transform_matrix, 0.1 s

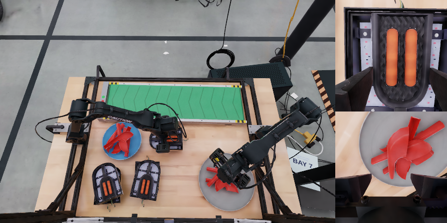R -174 -238 106, -15 19 -97, -73 -68 -2, 80. L -4 2 56, -2 -38 -93, -100 1 2, 59. Camera -299 3 1034, 41 1 -91, 1 -100 0
right matrix: 0.663 -0.734 -0.146 -0.174 -0.711 -0.679 0.186 -0.238 -0.235 -0.020 -0.972 0.106; gripper: 0.080
left matrix: -0.004 -1.000 -0.020 -0.004 -0.926 0.011 -0.377 0.002 0.377 0.017 -0.926 0.056; gripper: 0.059

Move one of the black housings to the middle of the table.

right matrix: 0.663 -0.735 -0.144 -0.173 -0.711 -0.678 0.187 -0.238 -0.235 -0.021 -0.972 0.106
left matrix: -0.005 -1.000 -0.019 -0.004 -0.927 0.012 -0.375 0.002 0.375 0.015 -0.927 0.051; gripper: 0.023
